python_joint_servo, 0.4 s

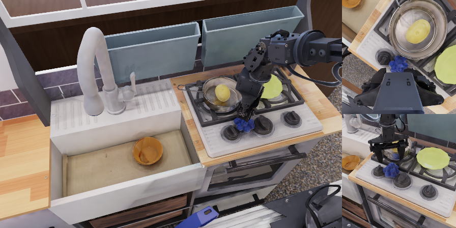R joints 7 2 31 1 59 -36, 263 37 66, -3 0 -100, 68 -73 -2, 48. Camera -13 282 482, 58 -15 -80, -24 -97 1
arm.servo_j([0.116, 0.029, 0.535, 0.019, 1.028, -0.624])
arm.gripper.move(0.048)

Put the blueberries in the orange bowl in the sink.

arm.servo_j([0.112, -0.006, 0.571, 0.012, 1.007, -0.676])
